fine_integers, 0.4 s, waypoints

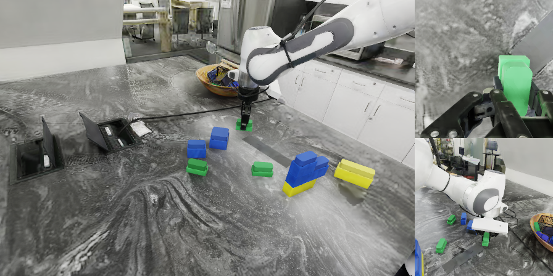R 651 -138 42, 0 -1 -100, -40 92 -1, 31. Camera 375 574 499, 43 -70 -57, -84 -55 4
65105,-13754,4217,6466,-30702,168,3107

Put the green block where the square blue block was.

57788,-10182,5705,6427,-30695,-85,0
